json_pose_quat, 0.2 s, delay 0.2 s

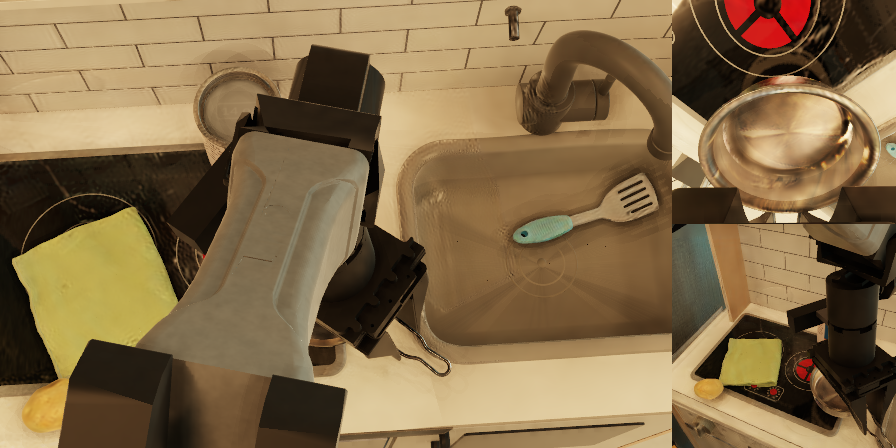R 320 -157 55, -13 -15 -98, 77 -64 0, 19. Camera 180 -101 811, 29 -2 -96, -7 -100 0
{"arm": {"position": [0.320, -0.157, 0.055], "rotation": [0.040, 0.902, 0.421, -0.090], "gripper": 0.019}}

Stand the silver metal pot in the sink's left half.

{"arm": {"position": [0.318, -0.163, 0.068], "rotation": [0.037, 0.906, 0.412, -0.095], "gripper": 0.000}}
